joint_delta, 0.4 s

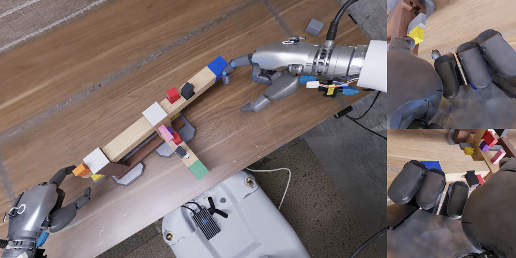R joints -58 -37 12 -127 -13 -18 60, 487 -177 267, -5 74 -67, -96 14 23, 65, tips -29 -126 240, -28 -199 240, -4 -138 138, 19 -142 130, 32 -145 124. L joints 61 66 11 -104 10 -11 -13, 531 234 146, 6 -48 -87, 100 3 5, 33, tips -49 146 229, -47 185 230, -18 138 131, 4 142 127, 22 144 123. Camera 386 2 768, 18 -11 -98, -54 -84 0

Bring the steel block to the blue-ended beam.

R484417518553431450489503t500500500i500500500 L503504495500499502498502t500500500i500500500l500500500
